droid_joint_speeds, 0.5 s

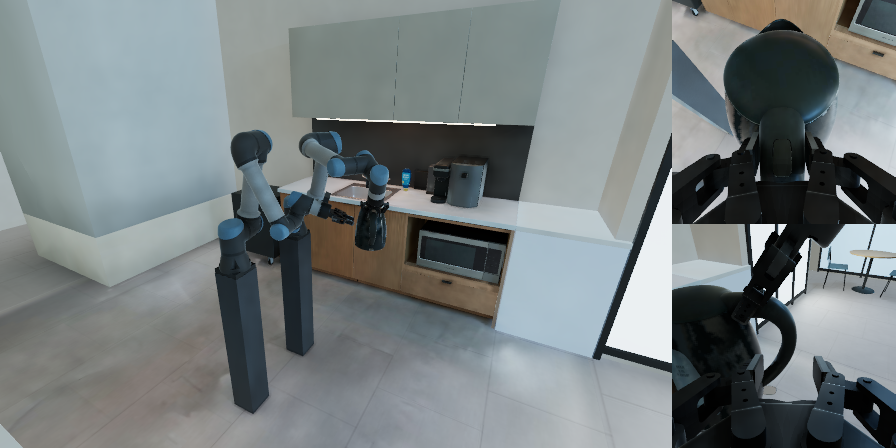R joints -169 -78 141 -221 -76 -6, 482 36 251, 84 40 -36, 43 -90 2, 45. L joints -213 -65 72 -65 -74 -153, 556 133 265, -27 50 -82, 90 44 -3, 37. Camera 1116 -1266 796, -45 82 -36, 88 48 0

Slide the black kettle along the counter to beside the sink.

[0.00, 0.00, 0.00, 0.00, 0.00, 0.00, 0.46, 0.19, -0.23, 0.33, -0.23, 0.16, 0.33, 1.00]
